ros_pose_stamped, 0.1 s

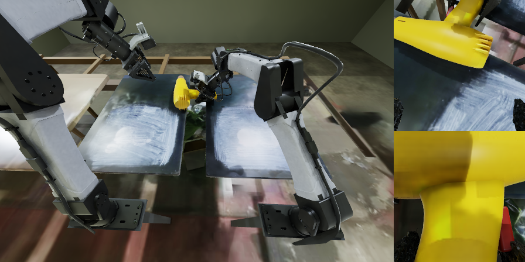R 507 25 22, 4 67 -75, 100 1 6, 69. L 444 204 186, 22 -53 -82, -91 -42 2, 93. Camera -19 4 453, 58 3 -81, 3 -100 -2
right_pose: {position: {x: 0.5066, y: 0.0250, z: 0.0218}, orientation: {x: -0.651, y: -0.670, z: -0.269, w: 0.234}}
right_gripper: {position: 0.0693}
left_pose: {position: {x: 0.4437, y: 0.2036, z: 0.1857}, orientation: {x: 0.804, y: -0.513, z: 0.247, w: 0.169}}
left_gripper: {position: 0.0932}

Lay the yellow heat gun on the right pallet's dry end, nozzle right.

right_pose: {position: {x: 0.5076, y: 0.0199, z: 0.0535}, orientation: {x: -0.643, y: -0.670, z: -0.288, w: 0.232}}
right_gripper: {position: 0.0396}
left_pose: {position: {x: 0.4437, y: 0.2034, z: 0.1858}, orientation: {x: 0.804, y: -0.513, z: 0.247, w: 0.169}}
left_gripper: {position: 0.0939}
